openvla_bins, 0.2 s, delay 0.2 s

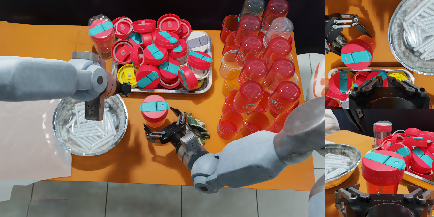R -21 21 1104, -49 -52 70, 83 -52 21, 102. L -107 -52 1023, 23 4 97, -97 -9 23, 13. Camera 1086, 0 -37 -93

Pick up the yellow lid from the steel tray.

129 128 127 128 128 128 255 122 119 140 129 126 139 29
